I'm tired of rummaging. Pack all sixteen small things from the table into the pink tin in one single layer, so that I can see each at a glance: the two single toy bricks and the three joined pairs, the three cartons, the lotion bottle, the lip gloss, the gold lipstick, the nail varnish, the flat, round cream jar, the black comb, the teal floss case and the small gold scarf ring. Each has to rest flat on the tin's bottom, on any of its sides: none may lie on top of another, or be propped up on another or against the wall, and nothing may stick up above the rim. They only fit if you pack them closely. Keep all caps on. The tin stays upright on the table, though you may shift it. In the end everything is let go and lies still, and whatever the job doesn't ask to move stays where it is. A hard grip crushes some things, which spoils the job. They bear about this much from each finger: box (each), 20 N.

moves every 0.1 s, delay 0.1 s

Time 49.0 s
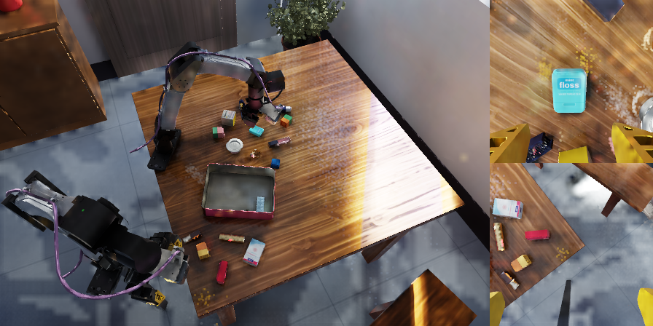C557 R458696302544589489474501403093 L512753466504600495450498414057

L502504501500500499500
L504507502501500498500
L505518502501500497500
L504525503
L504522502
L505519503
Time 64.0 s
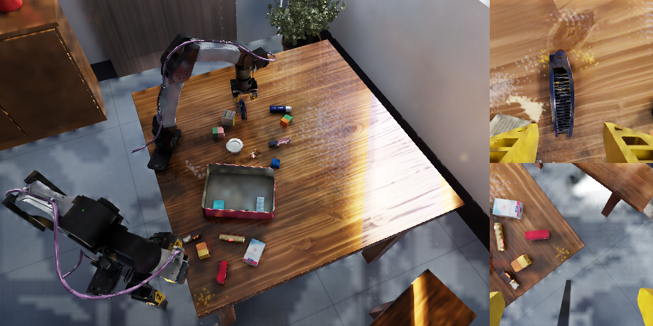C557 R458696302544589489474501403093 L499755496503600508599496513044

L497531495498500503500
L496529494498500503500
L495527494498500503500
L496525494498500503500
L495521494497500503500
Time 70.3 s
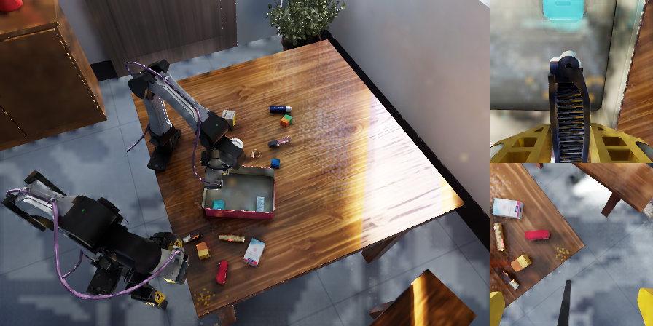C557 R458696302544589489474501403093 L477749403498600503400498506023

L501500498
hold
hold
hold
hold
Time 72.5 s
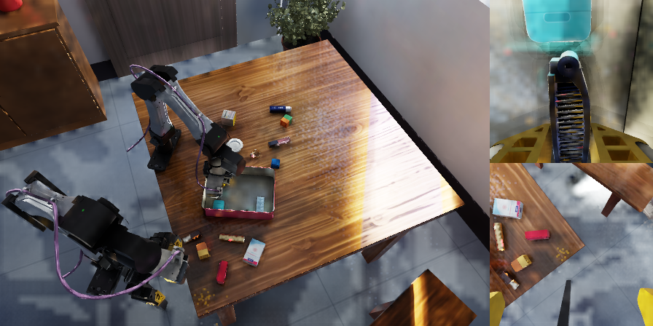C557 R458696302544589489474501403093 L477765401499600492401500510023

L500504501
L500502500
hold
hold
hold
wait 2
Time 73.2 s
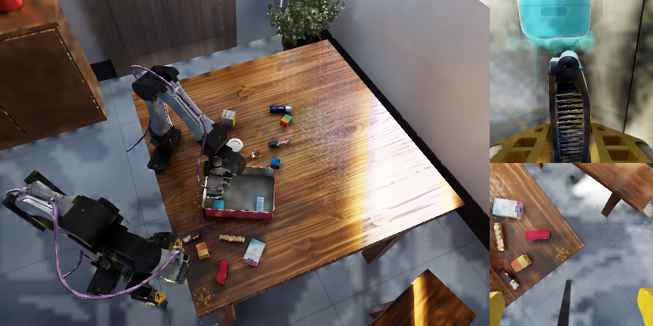C557 R458696302544589489474501403093 L477766402498600492400498509023

hold
hold
L500501500500500500514
L500501500501500500510
L500500500501500500505
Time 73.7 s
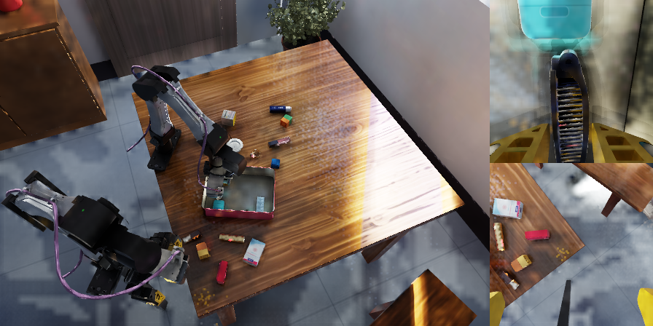C557 R458696302544589489474501403093 L477766402497600491400498509030

hold
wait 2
L497492503501500501500
L493484505503500503500
L492463506503500503500
L492443506503500503500
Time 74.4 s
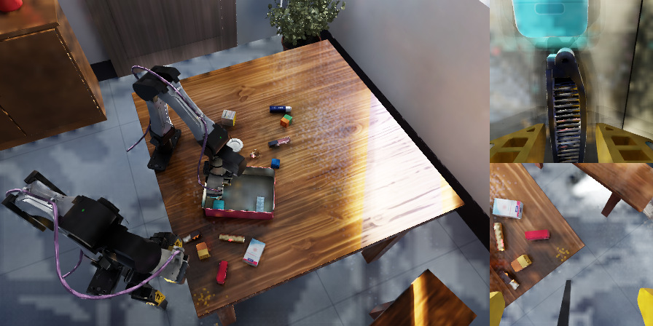C557 R458696302544589489474501403093 L476766402495600492400496509033

L502440512501495500500
L510448519499490499500
L521469541499479500500
L531482556499472501500
L537487565499466500514
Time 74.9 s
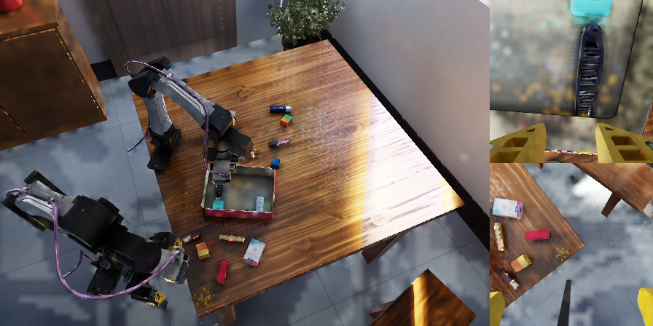C557 R458696302544589489474501403093 L483751409499600491400498495033

L540488565498465499514
L540491564498464500509
L539494564498464502500
L540493563497463501500
L540493562497462501500
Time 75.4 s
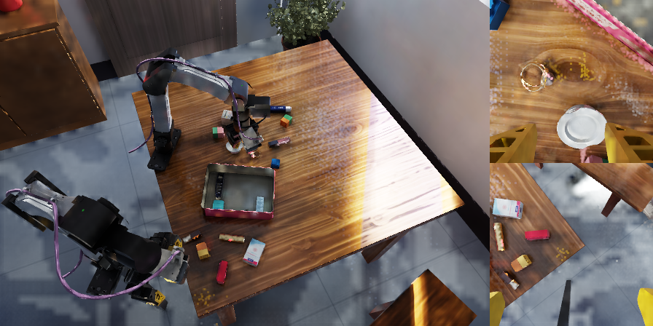C557 R458696302544589489474501403093 L501749438505599491414500448046

L538493562497462501500
L538493563497461502500
L536494563498460502500
L535494563498459503500
L534495562498459503500
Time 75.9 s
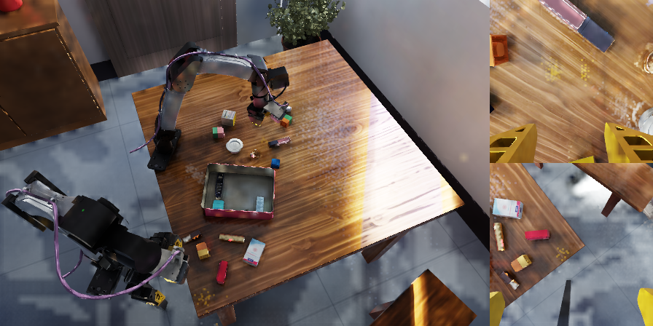C557 R458696302544589489474501403093 L520749467512599493449500414046

L533495563498459503500
L528500556498463503500
L523504549498468503500
L513513533499478503500
L508520522500486503500
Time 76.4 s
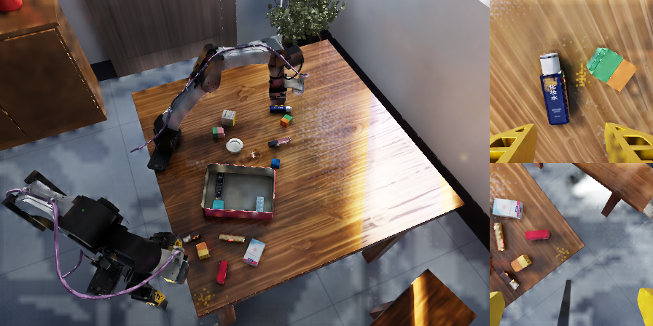C557 R458696302544589489474501403093 L537749491518598497491499400046

L499516510500492504500
L500507507501495502500
L500499507502496501500
L500495507502497500500
L500495507502497500500
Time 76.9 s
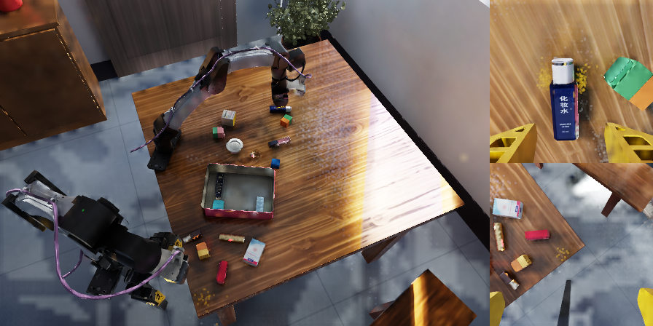C557 R458696302544589489474501403093 L538755493515599496497497400046

L499496506502497501500
L498498505502497501500
L497501503
L496503501
L497503501
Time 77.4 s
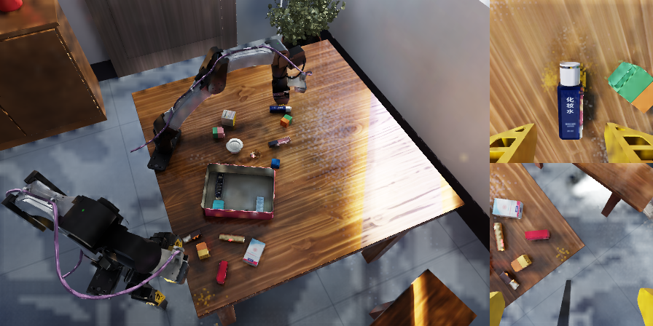C557 R458696302544589489474501403093 L538753495517599498500498400046

L497503500
L498502500
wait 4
L501504500
L502506501500501499500
L503514501
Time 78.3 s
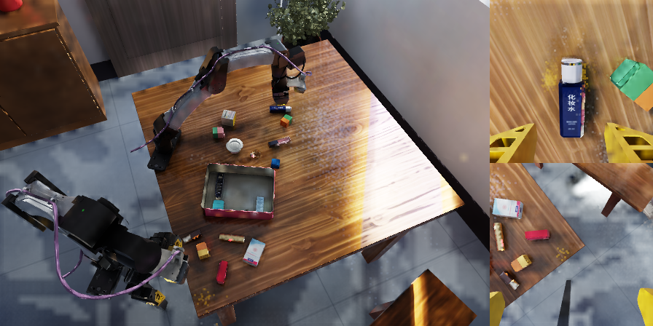C557 R458696302544589489474501403093 L538754495516599499501499400046

L504519502501501498500
L505523502501501497500
L509521504502501495500
L512512505503501493500
L513507506503501493500
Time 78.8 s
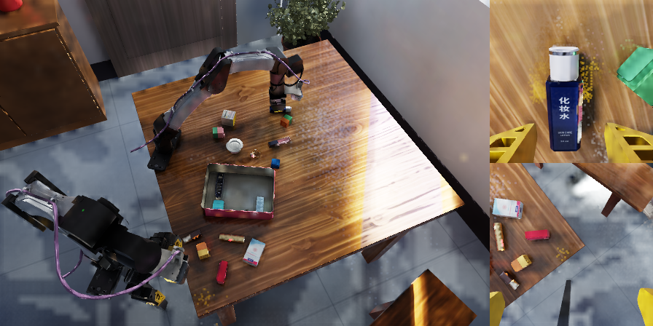C557 R458696302544589489474501403093 L535763494510599496501496400046

L512505506503501493500
L511505505503501494500
L509506504502501494500
L509503504502501495500
L508502503502501495489
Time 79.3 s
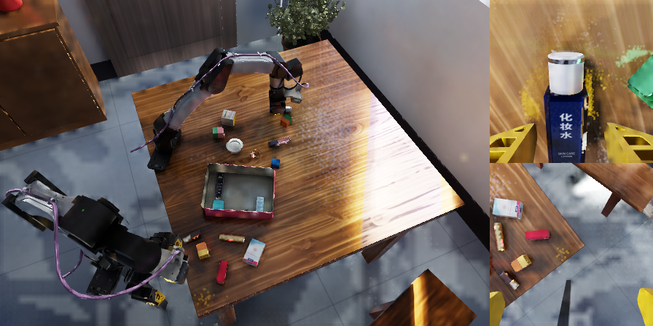C557 R458696302544589489474501403093 L535767494511599497501497400046

L507502503502501496489
L506503502501502496493
L507500502501502496500
L508499502502501496500
L508498502502501496500
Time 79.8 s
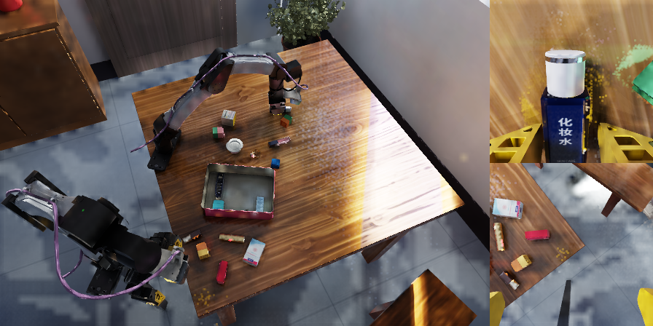C557 R458696302544589489474501403093 L534769494511599497501496400036

L508498502502501496500
L508498502502502496500
L507498502501501496500
L505498501501501497500
L503497500
L502497500
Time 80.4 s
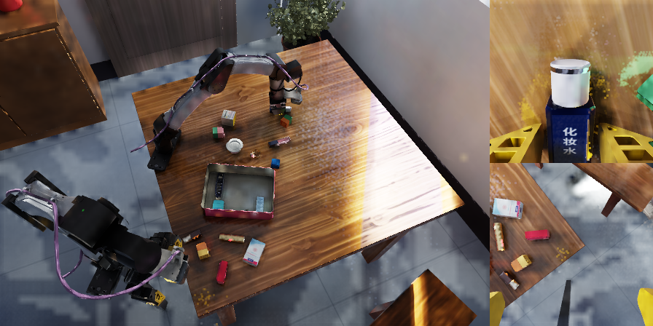C557 R458696302544589489474501403093 L536769495514599498501498400036

L502496500
L501496500
L501496500501501499485
L501496500500501499485
L501496499500501499492
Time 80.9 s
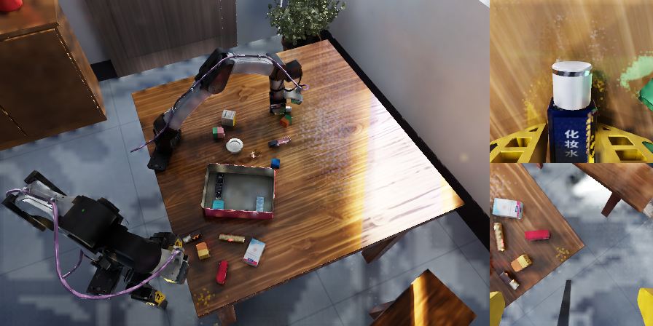C557 R458696302544589489474501403093 L536769495514599498501498400028

L500496499
L500496499
L500496499
L496489497499500502506
L492481495498500503500
L491459494497500504500
L489437493497500504500
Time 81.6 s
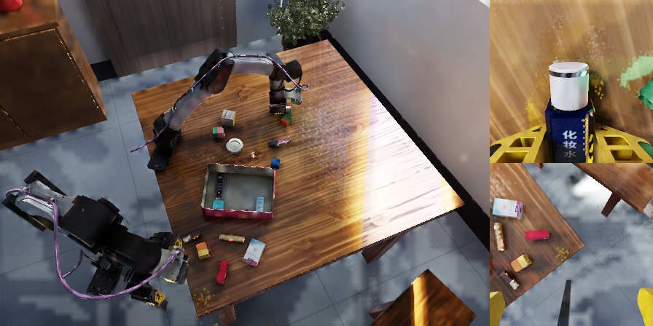C557 R458696302544589489474501403093 L536769495513599498500498400025

L494427483499506500500
L494433471499513498500
L487455446499525499500
L489471427499536498500
L484485411498544499500
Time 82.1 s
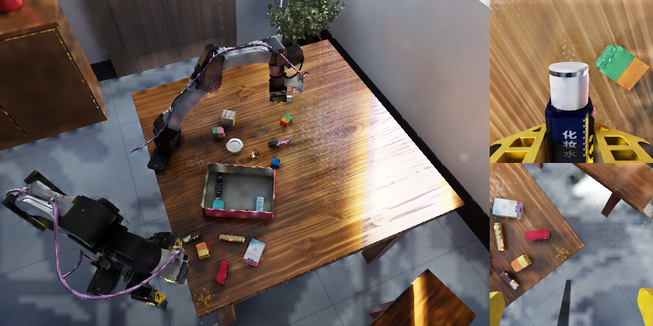C557 R458696302544589489474501403093 L534748489515599498487500401025

L486492409498547498500
L487495413498548497500
L486495416498547496500
L486494417498547496500
L485493416497547497500
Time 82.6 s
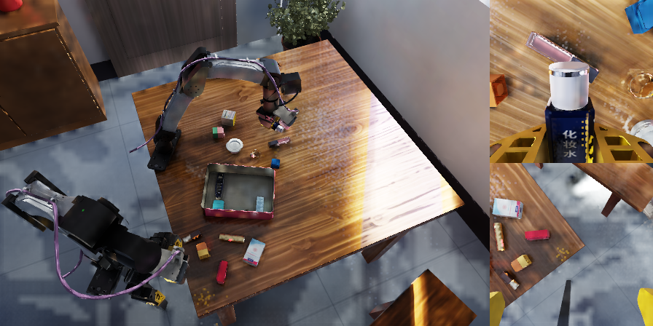C557 R458696302544589489474501403093 L525747453507599489433497426026

L484493416497547497500
L481494416497547498500
L479496418497546499500
L480495419497545500500
L484498434497536500500
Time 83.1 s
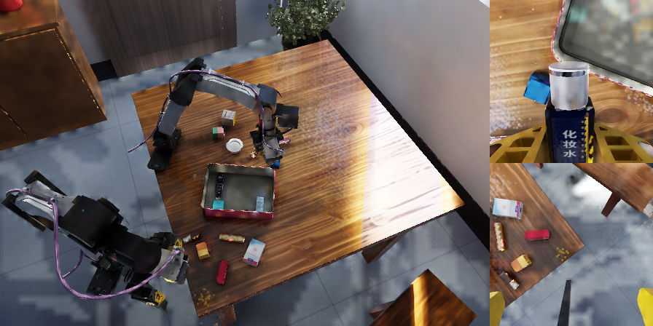C557 R458696302544589489474501403093 L519747419501599486402498479026

L490501447497527499500
L493511466497515502500
L495519478498507503500
L498519486498503503500
L498518490499501504500
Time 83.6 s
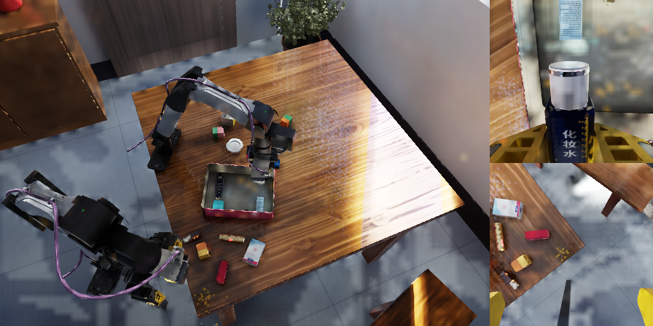C557 R458696302544589489474501403093 L515747403501599485400502508026

L497515492499501505500
L498513492499501505500
L497512493499500505500
L497512493499500505500
L498509493499500504500
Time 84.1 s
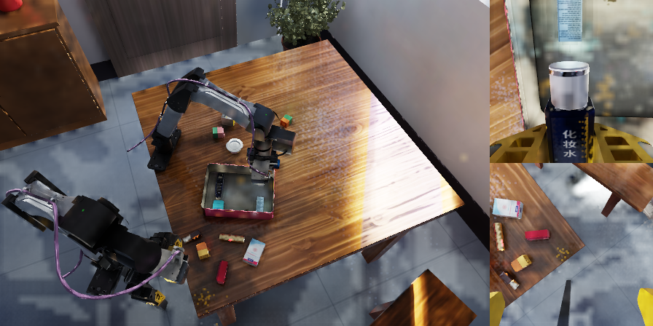C557 R458696302544589489474501403093 L515749402499599485400500508026

L499503495
L500499497
L501496498
L502496499
L501497500
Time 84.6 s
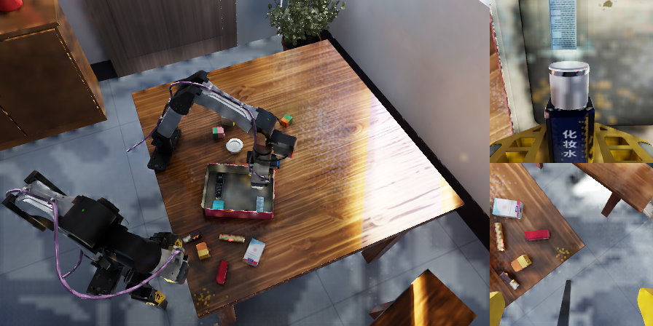C557 R458696302544589489474501403093 L514752401496599484400498509026

hold
L498500501
L498500501
L498500501
L498500501
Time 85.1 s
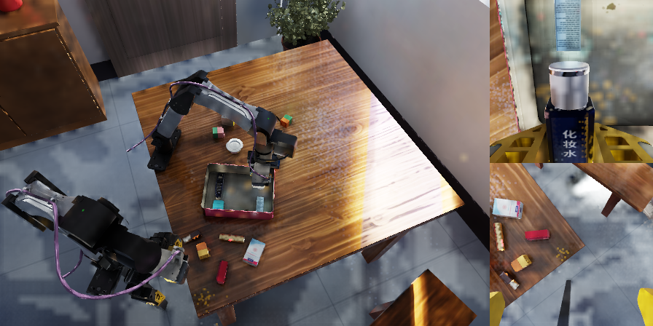C557 R458696302544589489474501403093 L515751401497599484400499509026

L498500501
L498500501
L498500501
L498500501
L498500501
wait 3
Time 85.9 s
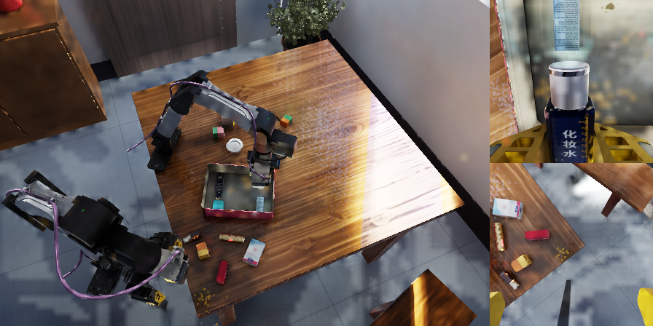C557 R458696302544589489474501403093 L515751401497599484400498508026

hold
L498492503
L497484506501499501500
L499492506500499500500
L502502504
L502506503
L502506503
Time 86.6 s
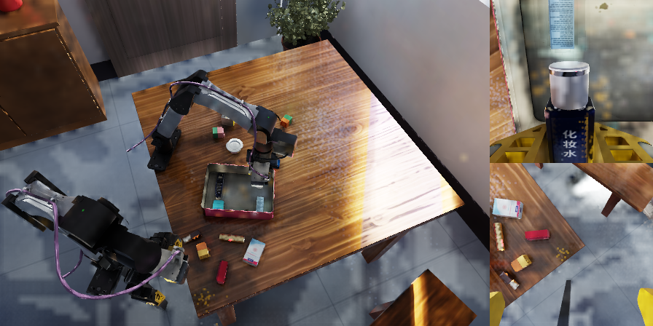C557 R458696302544589489474501403093 L513750401495599485400496508026

L503504502499500497500
L504503502499500497500
L504503501499500497500
L506501501499500496500
L506500501499500496500
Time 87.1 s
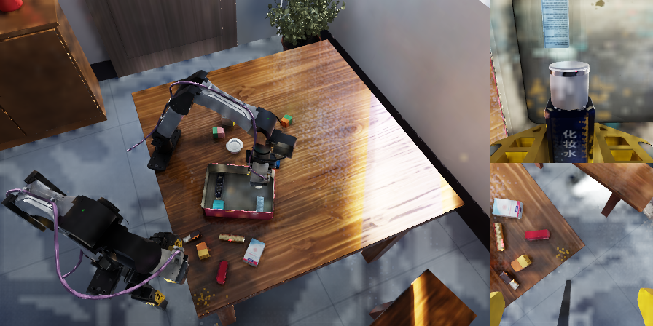C557 R458696302544589489474501403093 L513751401494599485400495508026

L505498501499500497500
L504496501
L503496502
L502496502
L501496501
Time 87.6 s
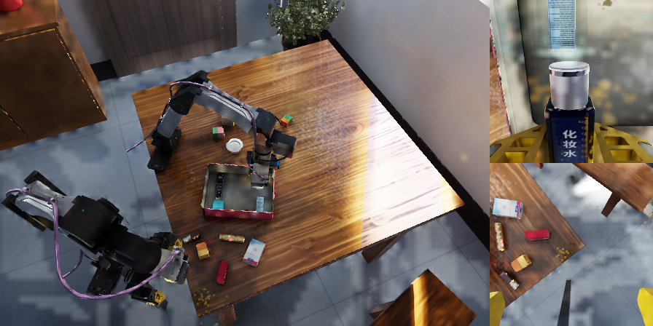C557 R458696302544589489474501403093 L514752401496599484400497508026

L500496501
L499497500
L499498500
hold
hold
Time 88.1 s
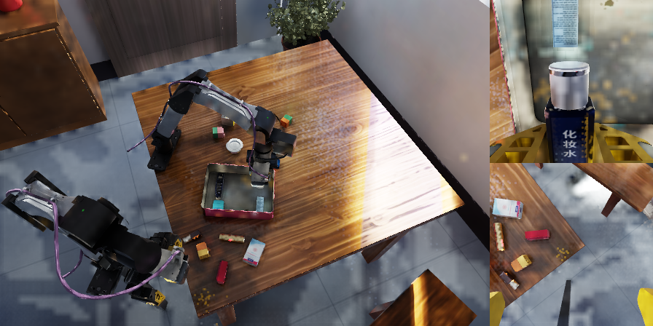C557 R458696302544589489474501403093 L514751402497599484400498508026

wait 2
L491501499500501500500
L484501498500501499500
L481502498
L485501496499501497500
L495513494499501496500
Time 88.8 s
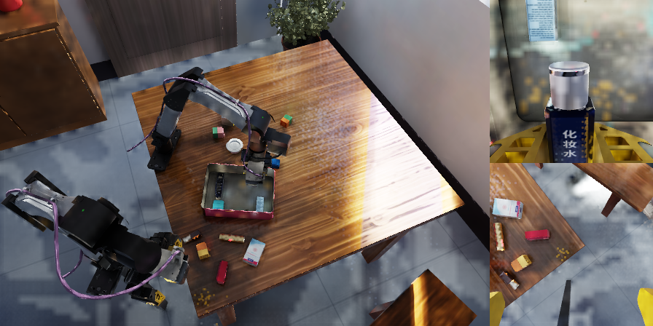C557 R458696302544589489474501403093 L509752403495599484400497508026

L501524492499501496500
L505522492499500497500
L506521494
L506521495
L503520497
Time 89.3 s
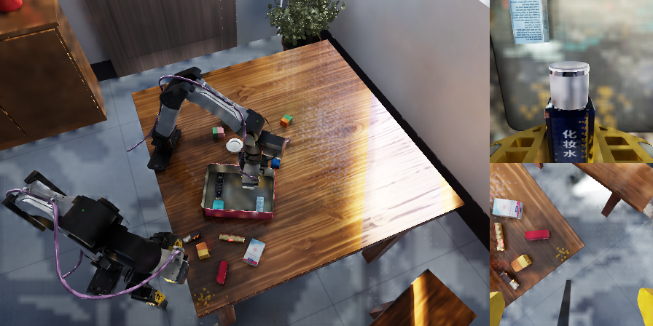C557 R458696302544589489474501403093 L507757403499599483400500509026

L502521497
L503521497
L502522497
L501522498
L501522498
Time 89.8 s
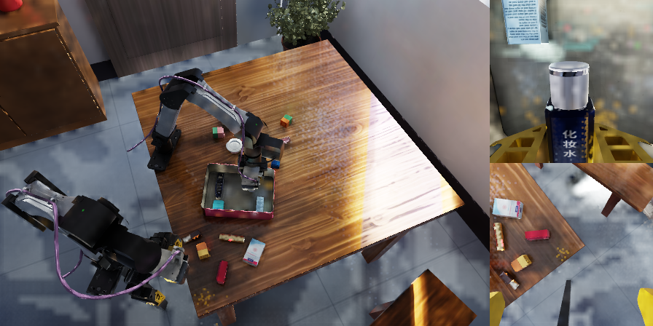C557 R458696302544589489474501403093 L508760403501598482400502509026

L499523499502500504500
L497523499502500505500
L496523500502500505500
L496520499502500504500
L497517499502500504500
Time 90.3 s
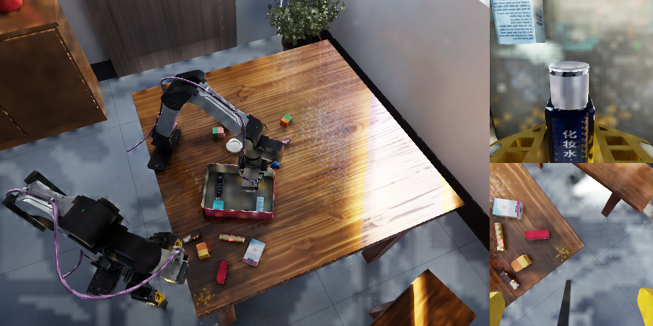C557 R458696302544589489474501403093 L507763403500598483400501509026

L498516499501500504500
L498516499501500504500
L498515499501500503500
L498515499501500503500
L498513499501500503500
L498508499
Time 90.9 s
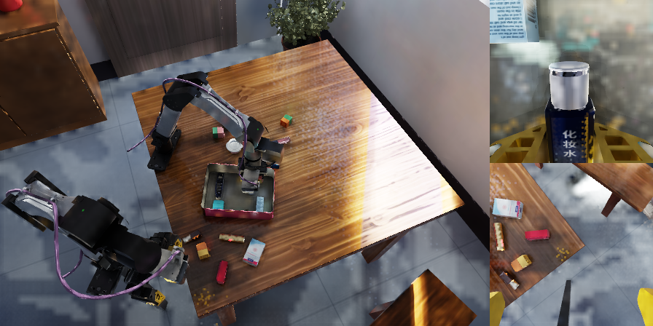C557 R458696302544589489474501403093 L507766403498599483400499509026

L499503499
hold
hold
hold
L500499499500500500514
L500499499500500500508
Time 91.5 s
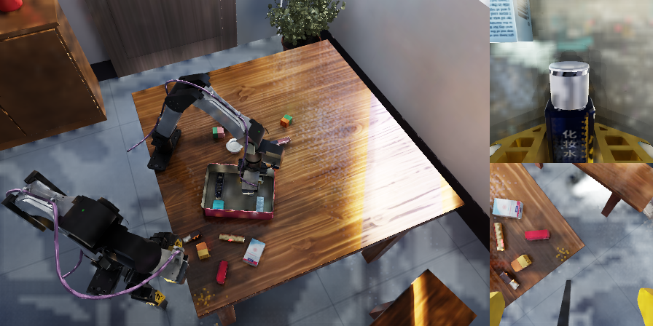C557 R458696302544589489474501403093 L507767403497599484400498509027

hold
hold
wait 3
L497492501501500502500
L493484503501500503500
L492464504502500504500
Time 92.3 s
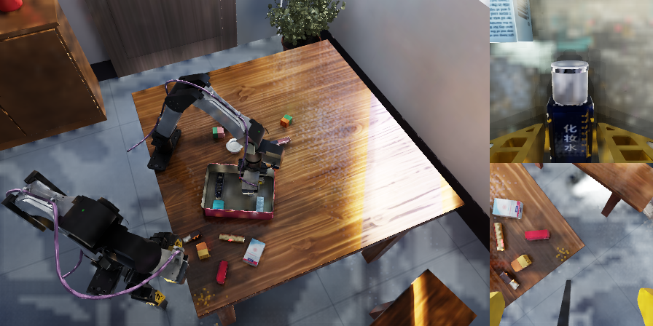C557 R458696302544589489474501403093 L507767403496599484400498509034

L491444504502500504500
L500442509502492501500
L506447515501484498500
L510464529503468498500
L517476542504454499500
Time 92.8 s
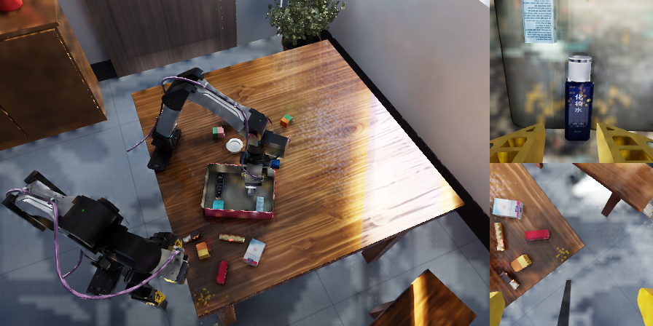C557 R458696302544589489474501403093 L509754404498599483400498502034

L521482551505443500500
L523482554506438501500
L524482553506436501500
L523484552506435502500
L520490553506434504500
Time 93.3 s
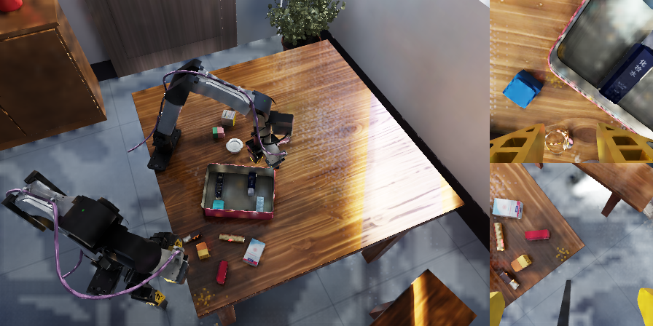C557 R458696302544589489474501403093 L518750421507599488421498439034

L517496553505433507500
L516499553505433508500
L516497553504433508500
L517500551503438507500
L517503549503442505500
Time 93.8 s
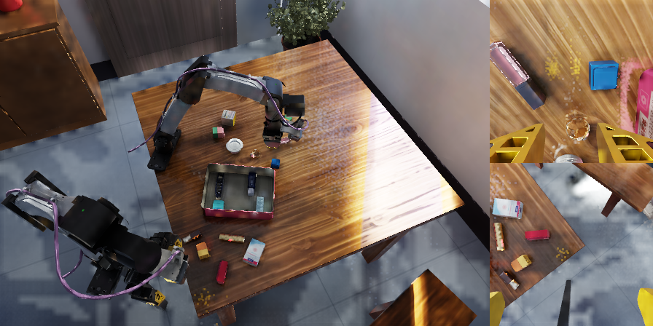C557 R458696302544589489474501403093 L528748439509599495487496401034

L512513541503457505500
L508520533503470504500
L502516521503483504500
L501507514504490502500
L502499510504494500500
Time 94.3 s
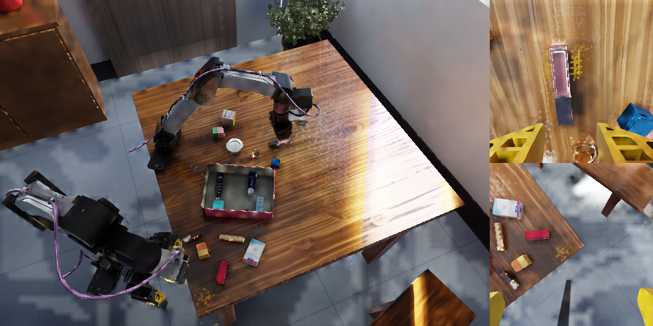C557 R458696302544589489474501403093 L533754449505600497530496405034

L502497510504496499500
L502497510504497499500
L502497510504497499500
L502497509504498499500
L502497507503498499500
